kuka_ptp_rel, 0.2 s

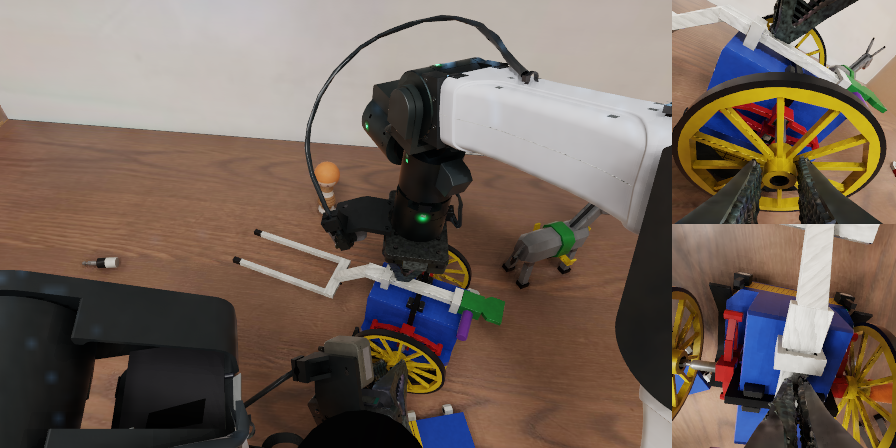R joints 29 113 96 -72 -1 -59, 331 -65 130, 1 0 -100, 100 -4 1, 0. L joints -73 112 21 72 -48 -46, 218 -52 83, 89 -41 -21, -26 -82 51, 19. Camera -25 2 567, 70 4 -71, 9 -100 3

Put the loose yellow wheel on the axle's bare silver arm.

L: PTP_REL {A1 0.65, A2 0.26, A3 0.37, A4 0.15, A5 0.55, A6 0.33}
L: GRIP(1.7)
